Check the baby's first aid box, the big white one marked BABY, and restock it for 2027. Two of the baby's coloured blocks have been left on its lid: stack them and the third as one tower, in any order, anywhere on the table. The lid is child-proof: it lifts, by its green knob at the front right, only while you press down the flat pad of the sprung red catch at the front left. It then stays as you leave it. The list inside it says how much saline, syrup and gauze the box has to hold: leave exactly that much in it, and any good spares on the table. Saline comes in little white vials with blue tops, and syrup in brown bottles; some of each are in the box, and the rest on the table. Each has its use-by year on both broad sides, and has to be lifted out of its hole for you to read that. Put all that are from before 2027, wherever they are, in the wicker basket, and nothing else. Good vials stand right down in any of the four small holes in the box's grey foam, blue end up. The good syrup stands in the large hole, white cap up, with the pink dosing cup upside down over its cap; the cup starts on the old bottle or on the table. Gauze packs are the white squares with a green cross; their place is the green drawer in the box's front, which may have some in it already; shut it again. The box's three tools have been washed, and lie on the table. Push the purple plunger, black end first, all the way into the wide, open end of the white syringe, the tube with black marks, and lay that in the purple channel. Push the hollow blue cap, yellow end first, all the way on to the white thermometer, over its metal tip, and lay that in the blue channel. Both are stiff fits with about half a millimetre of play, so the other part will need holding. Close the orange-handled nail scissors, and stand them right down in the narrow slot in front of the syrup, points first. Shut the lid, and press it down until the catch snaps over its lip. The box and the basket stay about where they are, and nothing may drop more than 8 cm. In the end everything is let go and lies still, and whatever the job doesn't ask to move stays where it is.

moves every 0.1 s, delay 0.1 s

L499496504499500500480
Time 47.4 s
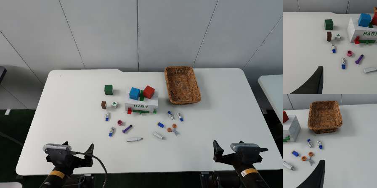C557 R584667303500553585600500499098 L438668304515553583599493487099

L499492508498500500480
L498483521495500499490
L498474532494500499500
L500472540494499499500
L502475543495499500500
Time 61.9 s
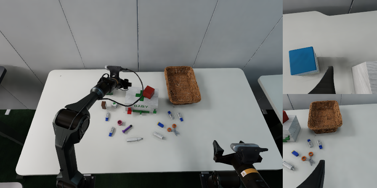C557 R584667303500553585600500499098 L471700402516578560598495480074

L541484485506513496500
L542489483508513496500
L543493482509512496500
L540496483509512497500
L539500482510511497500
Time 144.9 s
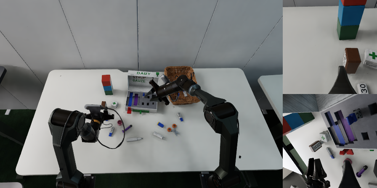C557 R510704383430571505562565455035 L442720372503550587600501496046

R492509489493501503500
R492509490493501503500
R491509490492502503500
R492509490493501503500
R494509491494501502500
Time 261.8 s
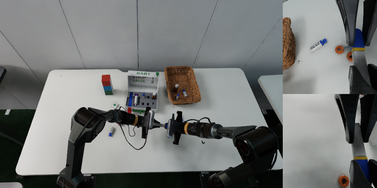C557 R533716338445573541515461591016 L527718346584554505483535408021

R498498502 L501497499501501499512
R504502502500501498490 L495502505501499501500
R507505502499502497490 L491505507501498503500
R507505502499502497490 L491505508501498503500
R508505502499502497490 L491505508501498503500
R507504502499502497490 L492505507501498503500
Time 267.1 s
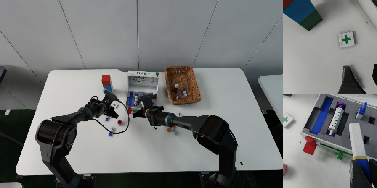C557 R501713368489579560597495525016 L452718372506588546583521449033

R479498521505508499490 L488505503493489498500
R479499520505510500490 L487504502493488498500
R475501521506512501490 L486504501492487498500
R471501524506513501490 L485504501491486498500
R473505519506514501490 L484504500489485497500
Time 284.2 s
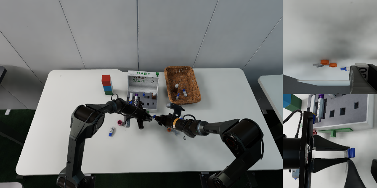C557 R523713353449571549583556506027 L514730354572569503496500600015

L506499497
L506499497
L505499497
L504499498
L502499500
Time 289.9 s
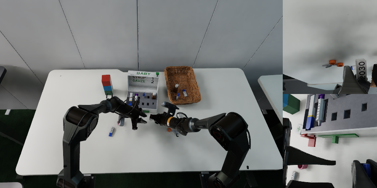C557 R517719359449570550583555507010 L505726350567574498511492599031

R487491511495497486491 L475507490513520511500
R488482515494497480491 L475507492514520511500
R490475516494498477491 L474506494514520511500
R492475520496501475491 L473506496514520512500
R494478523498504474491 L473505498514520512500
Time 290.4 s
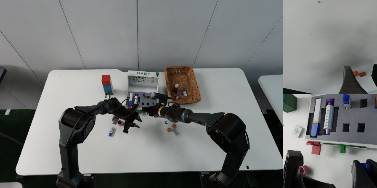C557 R509710367466583544594534508010 L495729345555583493541481589031

R493492528500507474491 L473505499514520511500
R493502532502509475491 L473504499514520511500
R497506522501507482491 L480503502510514508500
R499509519503508485491 L480502503510514508500
R497510520505509486491 L478502503511516508500
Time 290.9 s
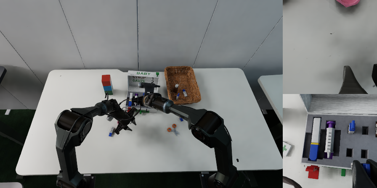C557 R503709378493587548600507502010 L486730343543590491563477574031

R497511517505509488491 L475502502513519509500
R499511511504507491491 L474502502513521510500
R502508504503505494491 L473501503513521511500
R503505501502504497491 L473500504513522511500
R504502500501503498491 L474500505512522510500
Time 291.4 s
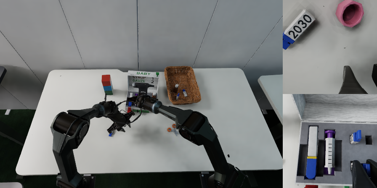C557 R500715383505585553600497496010 L476731342530595494584477549031

R504500500 L475499505512522510500
R504499501 L475498506512522510500
R504498501 L475498506512522510500
R504498501 L475498508511523510500
R505498500 L476497508511523510500
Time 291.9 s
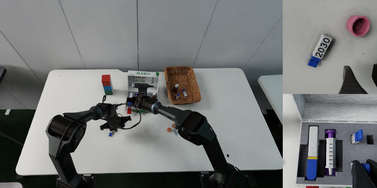C557 R500715383505585553600497496010 L467730342516599498597484519031

R504499500 L484497508508516507500
R503499500 L486497508508514506500
L486496508507513506500
L487496507507513506500
L490497508506510505500
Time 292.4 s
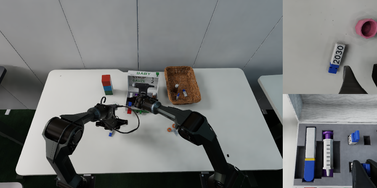C557 R501715383507585553600496494010 L461729343507600502600493497031

L491497508506509504500
L491497508506510504500
L490496507506511504500
L492497507505509503500
L494497508505507502500
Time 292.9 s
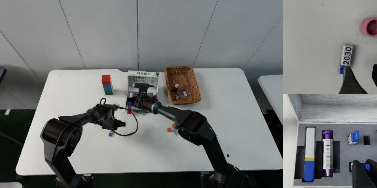C557 R501715383507585553600496494010 L458728344503600505599498484031

L495497508505506502500
L496497508505505502500
L497498507504503501500
L498498507503502500500
L499498507503501500500
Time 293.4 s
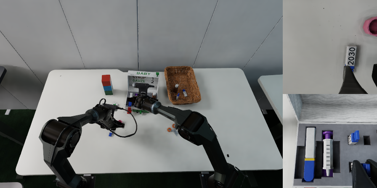C557 R501715383507585553600496494010 L457728344501600506598500480031

L499498507503501500500
L499498507503501500500
L499498506
L500498504
L500499503
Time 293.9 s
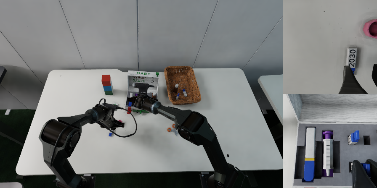C557 R501715383507585553600496494010 L456728345501600508598501479031

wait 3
R500500499
R501501499
R501501499
R501502499
R501506498
R501509497
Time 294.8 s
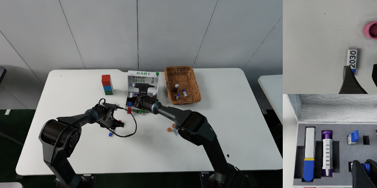C557 R501715383507584553600495494010 L456727346501600509598501479031

R501512496
R500513496
R499512496
R499513499
R500515500
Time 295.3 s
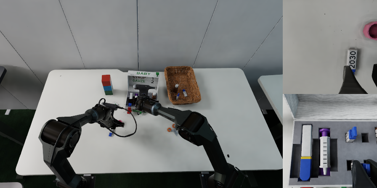C557 R502716382508584554600495493010 L456727346501600509598501479031

R500517501
R500518503
R501519504
R502518502
R502516501
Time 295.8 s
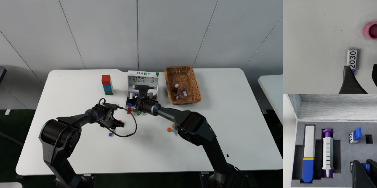C557 R501719383506584555600496495010 L456727346501600509598501479031

R502511501
R502509501
R502509500
R502508500
R502507500
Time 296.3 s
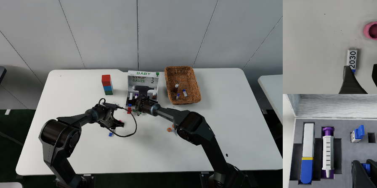C557 R501720383506584554600496495010 L456727346501600509598501479031

R502506500
R501503500
hold
hold
R500500500500501500514
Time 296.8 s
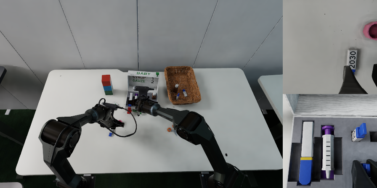C557 R501721383506584553600496495010 L456727346501600509598501479031

R500500500500501500512
R500500500500501500508
R500498501
R499496501
R499497501
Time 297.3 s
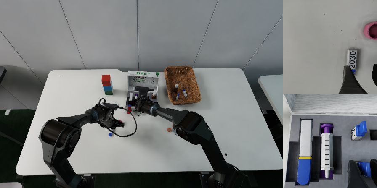C557 R501722383507585553600496494021 L456727346501600509598501479031

R500497501
R500498501
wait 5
L500505500
L500509501
L501517502500501500500
L500520502
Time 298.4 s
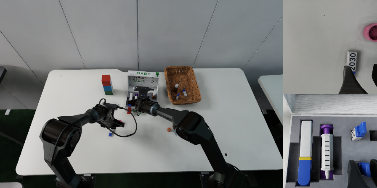C557 R501722383507585553600496494021 L457729347502600510598501478031

L500520501500502500500
L499515499
L499513497
L499512497
L498512497
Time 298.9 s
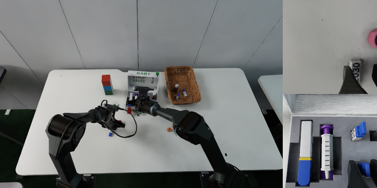C557 R501722383507585553600496494021 L457735348502599511597500477031

L498512497
L498511496
L498510496
L498510496
L498508495
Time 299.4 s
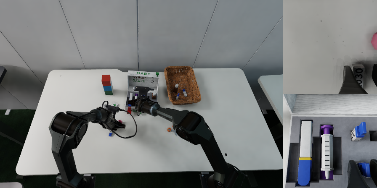C557 R501722383507585553600496494021 L457738349502599511597500476031

L498505495
L498504495
L498503495
L498503495
L498503495
L499503496499500501476
L499502498499500501476
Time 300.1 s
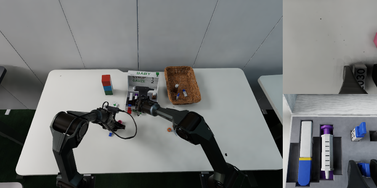C557 R501722383507585553600496494021 L457739348502599510597501476019

L500501499500500500489
L500501499500500500493
L500501499500500500493
L500501499500500500493
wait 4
R499496498 L500496499
R498491496 L500493500
R499483491499498501500 L502486499499498499490
R499478485498497503500 L504480499499496498490
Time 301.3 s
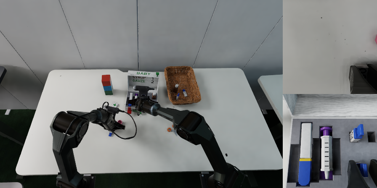C557 R501719383507584554600497493021 L457739348502599510597501476015

R502480474496494507500 L508479499497491496490
R505486466494491510500 L513481500496487494490
R508499461492489515506 L519486500495482492490
R510508460492488519506 L522490500495479491490
R516516464494490522500 L525493500494478490490
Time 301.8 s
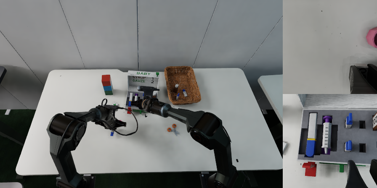C557 R505711371488587548599512502026 L460734346506600505600494494015

R519519467496492523500 L526495500493477490490
R522514469498496525500 L527496499492477490490
R524508469501498526500 L528496498491478489490
R515502480501500518500 L521496498493485492490
R515498484503502516500 L522495499493485492490
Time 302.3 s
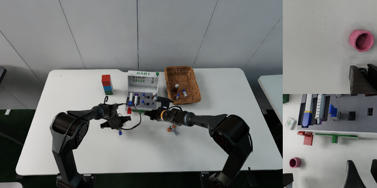C557 R516715358460581543591542506027 L469734346518598501595483526015

R519495484505503515500 L524495499492483492490
R519495484505503513500 L528494500491480490490
R516496488504503510500 L531494500490479489490
R508497494503502506500 L532493500490480489490
R504499498502501503500 L532492500489480489490
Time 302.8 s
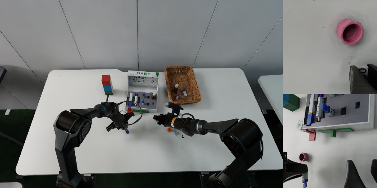C557 R523713353450572548583555505027 L478734345529596496582477552015

R502501499 L533493501489480488490
R502501499 L533493502489479488490
R502502498 L534494503489480488490
R502502498 L534493504488480488490
R501502498 L534493505488480487490
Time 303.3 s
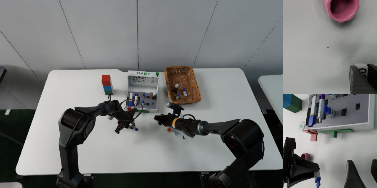C557 R523713353449571549583556506027 L489734346543590494560476577015

L534492505488480487490
L534492506488481487490
L534491507488481487490
L533490509488481487490
L532490509488481487490
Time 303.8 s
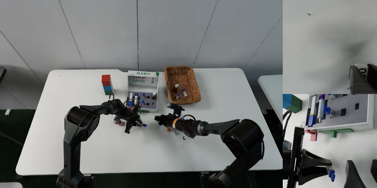C557 R523713353449570550583556506027 L500734348557582496531483594015

L524490506492488490490
L523490505492489491490
L522490505492490491490
L522490506492490491490
L518490503494493492490
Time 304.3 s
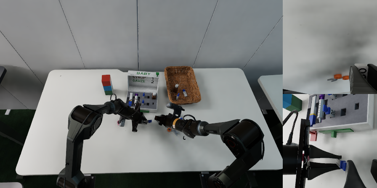C557 R523713353449570550583556506027 L507733351565576499511492599015

L517490503495494493490
L516490503496495493490
L517490503495495493490
L517490503495495493490
L514490502496496494490
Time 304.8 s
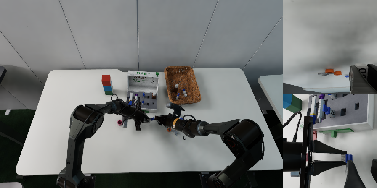C557 R523713353449570550583556506027 L511733353569573502501497600015

L514490501497497494490
L514490501497497494490
L513491501498498495490
L511491500498500496490
L510491500499501496490
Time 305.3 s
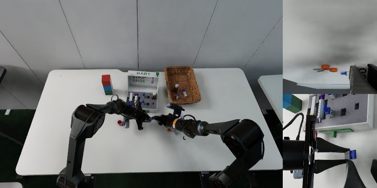C557 R523713353449570550583556506027 L513733353570571503495501600015

L509491499500501496490
L508491498500502497490
L508491498500502497490
L507492499500501497490
L505494499
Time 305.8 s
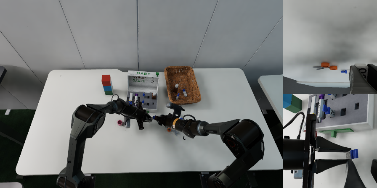C557 R523713353449570550583556506027 L514731353572570502496501600015

L503496500
L501497501
L500498501
L500498501
L500498501
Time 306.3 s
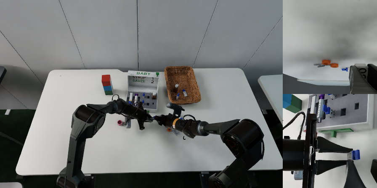C557 R523713353449570550583556506027 L515731353573569502496502600015

hold
hold
hold
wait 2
R498502502
R495504503
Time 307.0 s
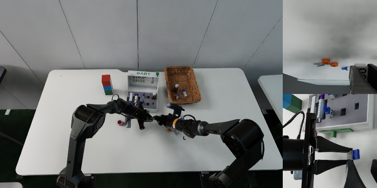C557 R523713352449571549583556506027 L515730353573569502496501600015

R492507507
R489506510
R488504512501499502500
R490500510502499502500
R491499509
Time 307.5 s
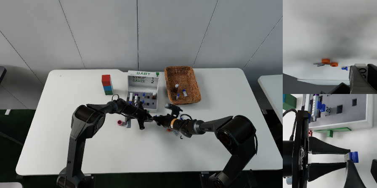C557 R521718354450572548583555504027 L515730353573569502496501600015

R491499508
R491500509
R491500510
R492498508
R493497507
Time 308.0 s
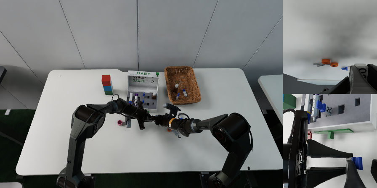C557 R520720356450572548583555505027 L515730353573569502496501600015

R493497507
R493497506
R494496505
R495495505
R495495505
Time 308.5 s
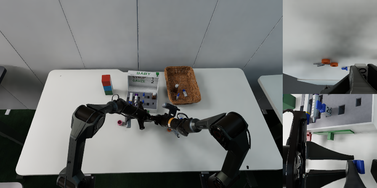C557 R519721357450572548583555505027 L515730353573569502496501600015

R495495504
R495494504
R496495503501499501474
R497497502501499501474
R500499501500500500488
R500500500500500500491
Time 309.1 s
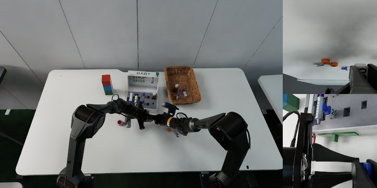C557 R518720357449570549583556506010 L515730353573569502496501600015

R500500500500500500491
R501500501500500500491
hold
hold
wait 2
L500500500500500500518
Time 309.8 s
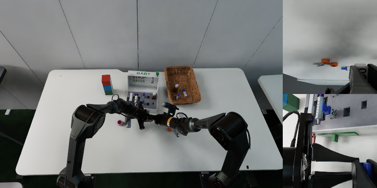C557 R518720357448570549582556506010 L515730353573569502496501600015

L500500500500500500518
L500500500500500500512
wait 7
L496497500
L493494500
L488490500502501501500
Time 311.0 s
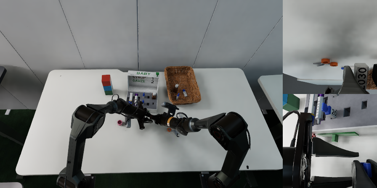C557 R518720357448570549583556506010 L515729353573568502496501600032

L483489500503501502500
L484492499507502505500
L486495499511503507500
L490502501516505510500
L494507504520506512500
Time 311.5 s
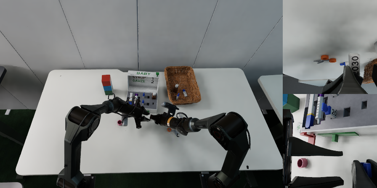C557 R518720357448570549583556506010 L510725354570571508499490600032

L495510504521506513514
L494509504521506514514
L493507505521506514507
L491506505521506515500
L489504505520506516500
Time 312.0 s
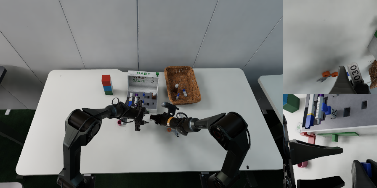C557 R518720357448570549583556506010 L508728355559578522514464592045

L488503505519506516500
L487502504519506517500
L485502504519507518500
R498498502499500498491 L483503502518507519500
R496497503498499497491 L481503502517507520500
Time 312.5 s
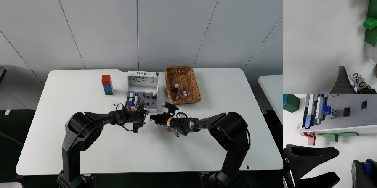C557 R518720358449570549583556506010 L504729356545582536532448579045

R494491508496500492491 L479506500516507521500
R493485512495500488491 L477508499515508522500
R497476518496503483491 L475509498513507523500
R502469522498505481491 L474509497511506522500
R505476516499505484491 L480506498508504517500
